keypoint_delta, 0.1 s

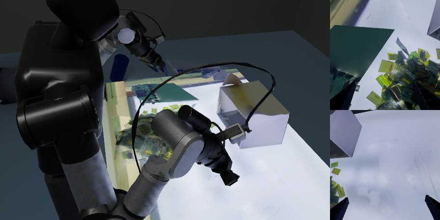R 188 661 613, 61 67 42, 35 25 -90, 103. L -15 700 1194, 56 79 23, 61 -21 -76, 81. Camera 895, 0 61 79, 100 0 0

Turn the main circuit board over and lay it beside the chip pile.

R500493494496499503491508504 L492500513488512518472512490
